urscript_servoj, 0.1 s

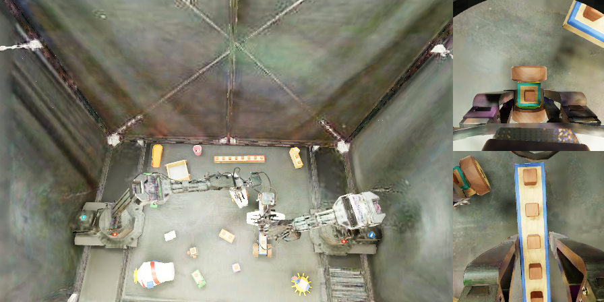R joints 8 3 34 -35 64 119, 63 -157 76, 53 -3 -85, -2 -100 2, 31. L joints 15 35 -12 1 53 -8, 147 -56 34, 8 -22 -97, -93 -38 1, 31. Camera -219 11 1244, 44 0 -90, 3 -100 2
servoj([0.1477, 0.0571, 0.5883, -0.6127, 1.1150, 2.0707]) # right
rq_move(104) # right
servoj([0.2603, 0.6131, -0.2117, 0.0181, 0.9193, -0.1367]) # left
rq_move(105) # left

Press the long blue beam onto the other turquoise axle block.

rq_move(255) # right
servoj([0.2563, 0.6054, -0.2049, 0.0241, 0.9155, -0.1452]) # left
rq_move(255) # left
